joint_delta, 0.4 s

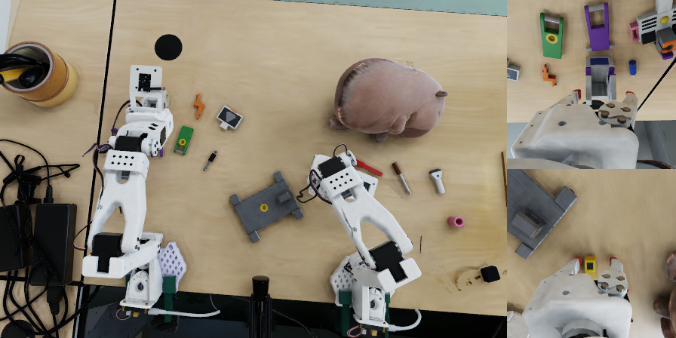R joints -35 3 17 70 -42, 173 -104 13, -1 -8 -100, 97 -25 1, 36. L joints -3 -5 23 38 93, 265 204 56, 56 2 -83, 0 100 2, 53. Camera 101 17 669, 12 1 -99, 7 -100 0

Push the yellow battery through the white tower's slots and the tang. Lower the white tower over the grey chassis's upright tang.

R504505489500503470 L490501512490492496
